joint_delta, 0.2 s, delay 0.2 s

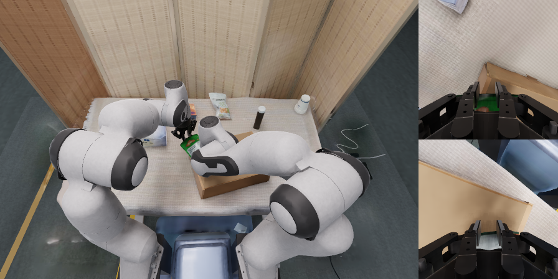R joints 42 -13 -10 -155 -4 136 133, 315 -58 161, -9 -7 -99, -61 79 0, 24. L joints -23 4 4 -131 -8 134 -96, 483 71 187, -5 -8 -100, 61 -79 4, 24. Camera -157 -24 1125, 55 -2 -83, 0 -100 2

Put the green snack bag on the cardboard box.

R463441489458488516549499 L477583471595488445536500
